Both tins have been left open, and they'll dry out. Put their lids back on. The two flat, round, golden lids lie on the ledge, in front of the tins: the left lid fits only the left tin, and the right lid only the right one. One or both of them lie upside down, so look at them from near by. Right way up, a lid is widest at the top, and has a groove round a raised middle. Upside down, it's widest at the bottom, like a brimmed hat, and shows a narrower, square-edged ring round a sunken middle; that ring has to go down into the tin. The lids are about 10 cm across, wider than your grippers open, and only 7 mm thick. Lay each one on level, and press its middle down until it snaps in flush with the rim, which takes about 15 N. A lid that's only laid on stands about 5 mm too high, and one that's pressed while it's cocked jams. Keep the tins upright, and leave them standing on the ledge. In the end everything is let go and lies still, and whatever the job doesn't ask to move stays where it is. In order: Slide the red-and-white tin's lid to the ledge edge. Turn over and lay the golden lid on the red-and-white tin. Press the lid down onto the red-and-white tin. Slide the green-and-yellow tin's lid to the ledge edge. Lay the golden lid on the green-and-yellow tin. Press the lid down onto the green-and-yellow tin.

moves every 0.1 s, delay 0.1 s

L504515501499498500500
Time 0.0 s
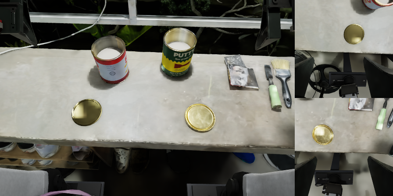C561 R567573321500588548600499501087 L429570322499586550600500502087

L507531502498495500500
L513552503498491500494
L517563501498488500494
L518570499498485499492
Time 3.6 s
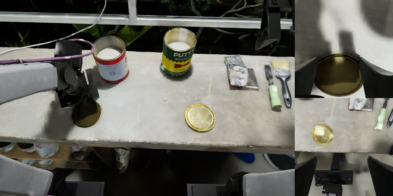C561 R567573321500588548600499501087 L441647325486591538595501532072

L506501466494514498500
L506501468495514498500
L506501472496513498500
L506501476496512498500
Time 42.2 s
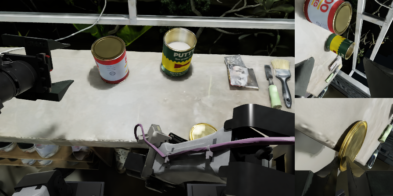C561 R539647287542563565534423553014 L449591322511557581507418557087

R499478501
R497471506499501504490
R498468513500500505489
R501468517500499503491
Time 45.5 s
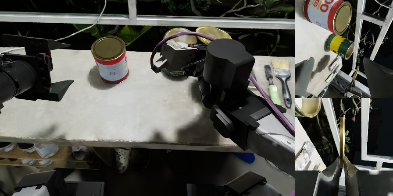C561 R542591342497519598513403520006 L449591322511557581507418557087

R456541540502463488495
R462542527501470492495
R468541519501475494495
R476533508499481496495
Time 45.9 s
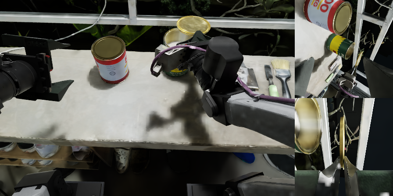C561 R534598357472512595499401512006 L449591322511557581507418557087

R483527500496487497495
R487517495497490499495
R490515495497493500495
R492516495497494500495
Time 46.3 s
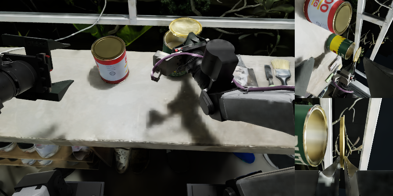C561 R531602360464511593496401511006 L449591322511557581507418557087

R493517495496494499495
R494516496496495499495
R496511497497497499495
R498507498
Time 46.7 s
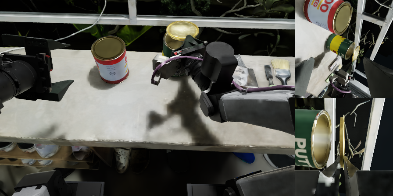C561 R529604359460513591495401512006 L449591322511557581507418557087

R500504499
R500502500
hold
hold
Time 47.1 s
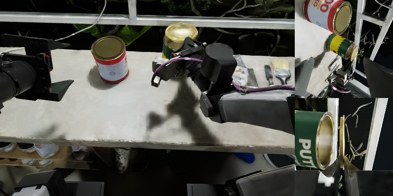C561 R529605358459514590495401513006 L449591322511557581507418557087

hold
hold
R501504501
R501508502501501500495
R501509502
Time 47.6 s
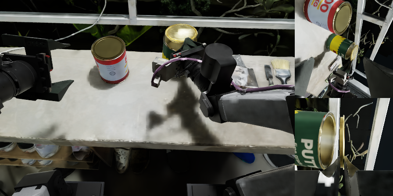C561 R529606358459515590495401514006 L449591322511557581507418557087

R501509501501500500495
R501507501
R501507501502501500495
R501507500
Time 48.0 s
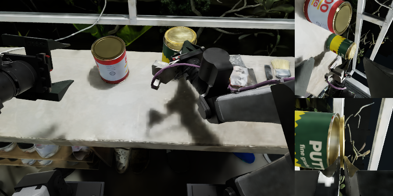C561 R529610359459514590495401513006 L449591322511557581507418557087

R501505500
hold
hold
hold
